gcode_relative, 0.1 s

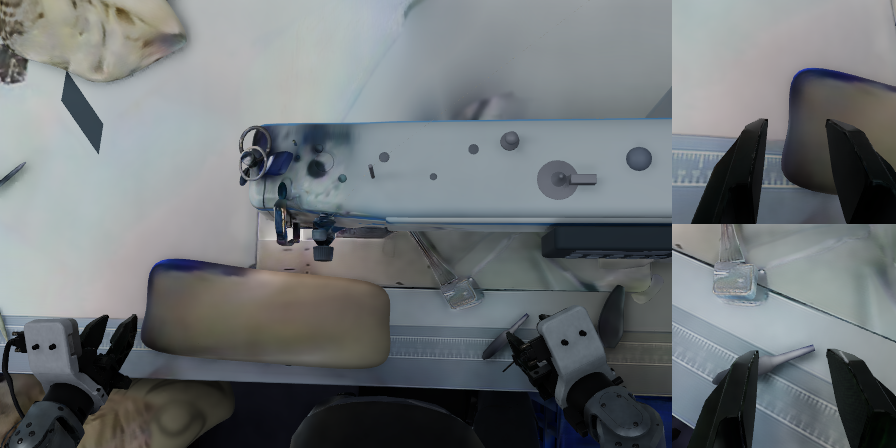R 162 -131 37, 55 43 -72, 47 -87 -15, 37. L 145 342 65, 75 -12 -65, 4 -98 21, 33. Camera 152 3 861, 15 11 -98, 5 -99 -10

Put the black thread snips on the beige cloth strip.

T1 G91 G1 X-0.1 Y-4.7 Z-0.1 A-0.3 B-0.3 C-1.6 S38.5
T2 G91 G1 X0.0 Y0.0 Z0.0 A0.0 B0.0 C0.0 S33.3
